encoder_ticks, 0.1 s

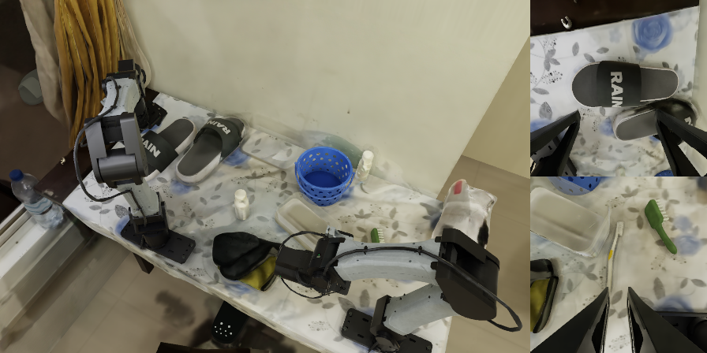R joints 93 72 38 -59 32 90, 78 -143 73, 52 -1 -85, 7 -100 6, 26. L joints 36 77 60 -59 -2 -44, 218 473 136, 18 18 -97, 97 -20 15, 98. Camera -389 -185 1028, 55 25 -80, 42 -91 0
3112,2862,2475,1377,2408,3068,26,2452,2923,2732,1379,2024,1553,98

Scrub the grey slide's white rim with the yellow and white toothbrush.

3165,2900,2495,1350,2490,3171,27,2453,2922,2731,1377,2023,1553,98
